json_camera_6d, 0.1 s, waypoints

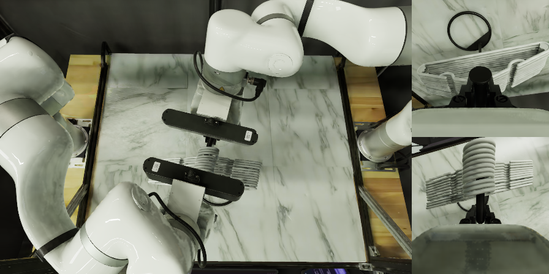R 15 -2 679, -9 60 80, -96 -25 9, 12. L -27 144 634, 11 -10 99, -96 -26 9, 12. Camera 970, 1 -34 -94
{"right": {"position": [0.015, -0.002, 0.679], "rotation": [-0.254, 0.759, -0.600, -0.963, -0.255, 0.086], "gripper": 0.012}, "left": {"position": [-0.027, 0.144, 0.634], "rotation": [-0.246, 0.962, 0.121, -0.963, -0.257, 0.086], "gripper": 0.012}}

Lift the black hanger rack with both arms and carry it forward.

{"right": {"position": [0.016, -0.002, 0.678], "rotation": [-0.252, 0.756, -0.604, -0.963, -0.258, 0.079], "gripper": 0.000}, "left": {"position": [-0.028, 0.143, 0.633], "rotation": [-0.250, 0.961, 0.117, -0.961, -0.261, 0.086], "gripper": 0.000}}
